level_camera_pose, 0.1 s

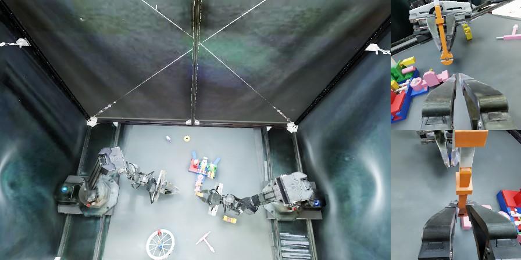R 47 1189 212, -87 36 32, 27 -20 94, 7. L -57 1197 227, 95 9 -29, -30 29 -91, 3. Camera 1269, 2 90 43, 100 -3 0
R512797303413536532527480594007 L486799307595509471470529409003

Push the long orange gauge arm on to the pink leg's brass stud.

R521798307414543528525488596000 L486800310595518474470524408001
